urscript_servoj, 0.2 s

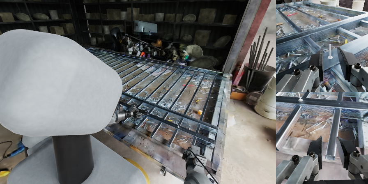R joints -43 16 -21 130 76 -10 39, 492 -197 124, 83 20 -51, 23 -97 0, 25. L joints -12 -29 83 -93 -80 -25 -5, 637 197 113, 84 -49 -24, -50 -86 1, 22. Camera -50 -197 807, 70 47 -54, 56 -83 0
servoj([-0.7502, 0.2755, -0.3590, 2.2634, 1.3310, -0.1708, 0.6795]) # right
rq_move(192) # right
servoj([-0.2136, -0.5059, 1.4444, -1.6222, -1.3878, -0.4346, -0.0944]) # left
rq_move(199) # left

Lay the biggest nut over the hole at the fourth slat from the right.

servoj([-0.8031, 0.1977, -0.3679, 2.3157, 1.3721, -0.1245, 0.7261]) # right
rq_move(191) # right
servoj([-0.2138, -0.5052, 1.4469, -1.6236, -1.3889, -0.4325, -0.0947]) # left
rq_move(205) # left
